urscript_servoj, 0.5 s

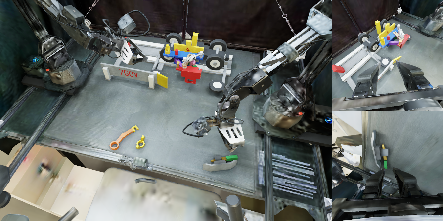R joints 33 -4 43 20 53 0, -198 -286 55, -21 -19 -96, 90 34 -27, 23. L joints -17 -11 41 68 51 -104, 50 96 181, 58 -59 -57, -71 -71 0, 45. Camera -563 -161 708, 57 15 -81, 25 -97 -1
servoj([0.5810, -0.0645, 0.7423, 0.3465, 0.9332, 0.0076]) # right
rq_move(154) # right
servoj([-0.2929, -0.1908, 0.7193, 1.1857, 0.8960, -1.8163]) # left
rq_move(62) # left

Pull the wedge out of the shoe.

servoj([0.6317, -0.0652, 0.7575, 0.3790, 0.9572, 0.0092]) # right
rq_move(157) # right
